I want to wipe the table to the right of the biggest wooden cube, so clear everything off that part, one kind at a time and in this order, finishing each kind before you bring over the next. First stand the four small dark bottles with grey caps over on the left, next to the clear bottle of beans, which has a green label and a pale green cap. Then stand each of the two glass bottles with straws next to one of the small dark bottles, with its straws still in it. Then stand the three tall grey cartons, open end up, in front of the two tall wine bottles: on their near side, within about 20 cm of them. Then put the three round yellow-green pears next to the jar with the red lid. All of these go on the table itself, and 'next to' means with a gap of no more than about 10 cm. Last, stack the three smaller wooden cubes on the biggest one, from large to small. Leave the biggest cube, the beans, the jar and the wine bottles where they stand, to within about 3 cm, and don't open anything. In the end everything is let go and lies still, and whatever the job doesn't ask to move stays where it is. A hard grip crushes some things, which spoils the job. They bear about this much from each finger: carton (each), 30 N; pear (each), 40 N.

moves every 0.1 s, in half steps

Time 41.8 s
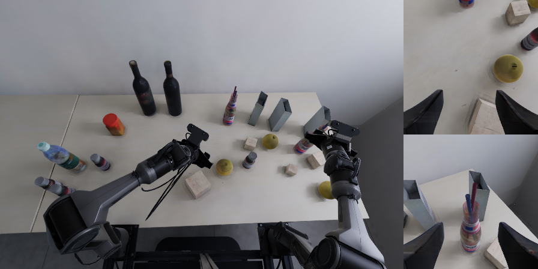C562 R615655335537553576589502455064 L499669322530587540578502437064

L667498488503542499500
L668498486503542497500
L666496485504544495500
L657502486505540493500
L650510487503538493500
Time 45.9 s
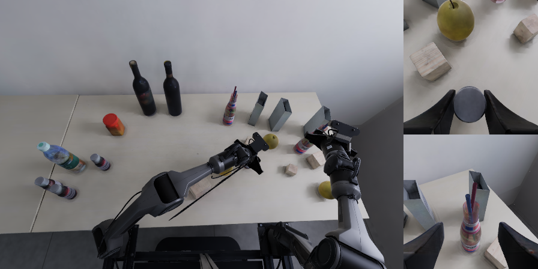C562 R615655335537553576589502455064 L556693325549582528547502412034

L500498500500500500466
L500498500500500500466
L500498500500500500466
L497480503500498500490
L492460503
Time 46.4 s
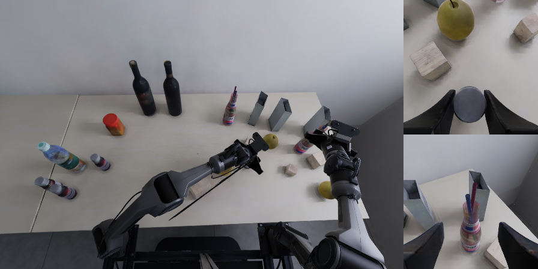C562 R615655335537553576589502455064 L556693325548583528547503412034

L471428511498490499490
L452400520499484497490
L417382531500474496490
L386382542502466495490
L357408538501462498490
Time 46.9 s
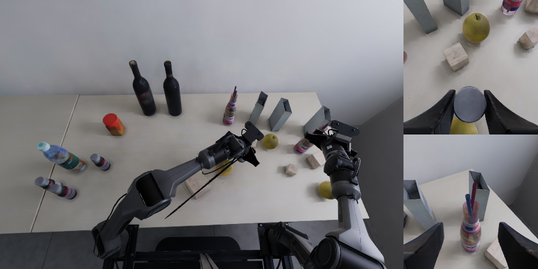C562 R615655335537553576589502455064 L543675328545583534558502418034

L345434531500460500490
L339460515498460499490
L337474503500460496490
L337488492502462495490
L340498487502464495490
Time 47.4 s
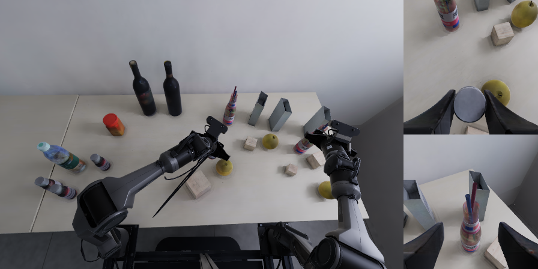C562 R615655335537553576589502455064 L509668329533584543577503436034

L341504483504464495490
L340510481502464496490
L339510478502464496490
L340512476502464496490
L341514474503464497490
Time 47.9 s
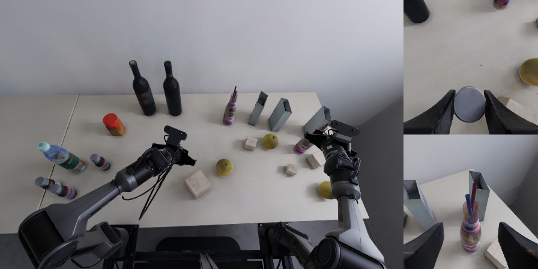C562 R615655335537553576589502455064 L476671323521584550590503457034

L342516472503462497490
L340518472503460497490
L340520472503460499490
L340522467503458499490
L341526465503458499490
